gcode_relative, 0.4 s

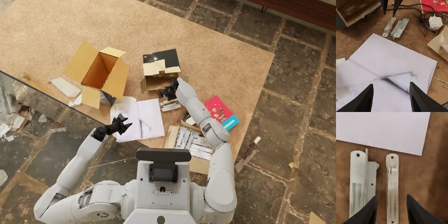R 681 6 87, -8 30 -95, 92 40 5, 36. L 445 251 206, 56 -63 -53, -74 -67 2, 45. Camera 50 -6 1447, 36 0 -93, 5 -100 1

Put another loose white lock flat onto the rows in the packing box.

T1 G91 G1 X0.7 Y8.3 Z-25.7 A0.0 B0.0 C0.0 S37.4
T2 G91 G1 X0.0 Y0.0 Z0.0 A0.0 B0.0 C0.0 S45.2
